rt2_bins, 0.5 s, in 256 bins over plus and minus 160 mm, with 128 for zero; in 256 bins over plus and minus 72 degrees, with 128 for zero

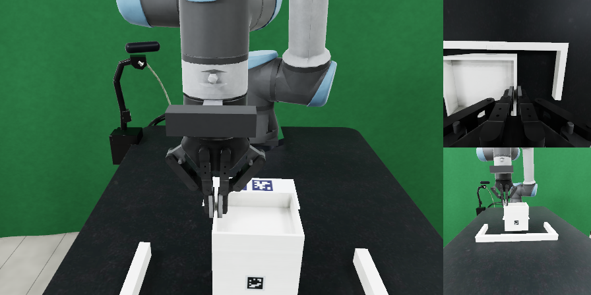R 570 -80 168, -1 0 -100, -2 -100 0, 5. Camera 988 -61 444, -91 -2 -42, -3 100 0

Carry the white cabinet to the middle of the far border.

0 127 128 121 128 128 127 255
